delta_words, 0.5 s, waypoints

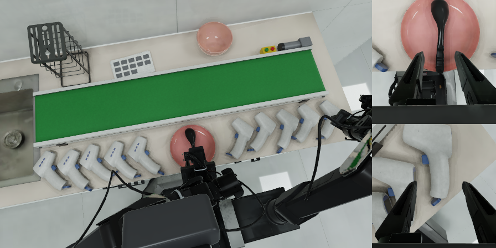R 546 753 200, 26 89 38, 83 -1 -55, 54. L 33 735 68, -12 77 63, 98 0 18, 39. Camera 855, 0 97 25, 100 0 0

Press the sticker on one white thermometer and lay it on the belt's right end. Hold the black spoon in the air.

R right 1 tipaway 0 open 1 L right 4 down 12 near 4 tipaway 0 close 5
